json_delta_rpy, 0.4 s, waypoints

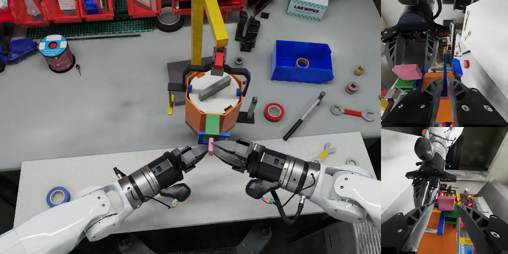R 369 -28 218, 46 88 -6, 1 7 100, 43. L 403 -17 161, 48 -88 -1, 1 2 -100, 7. Camera 94 51 899, 44 -4 -90, -8 -100 0

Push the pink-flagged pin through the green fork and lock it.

{"right": {"position": {"x": -12.3, "y": -46.7, "z": -2.0}, "rotation": {"roll": -1.6, "pitch": 2.4, "yaw": 0.2}, "grip": 0.58}, "left": {"position": {"x": 0.2, "y": 2.2, "z": -0.2}, "rotation": {"roll": 0.0, "pitch": 0.0, "yaw": -1.5}, "grip": 0.00}}
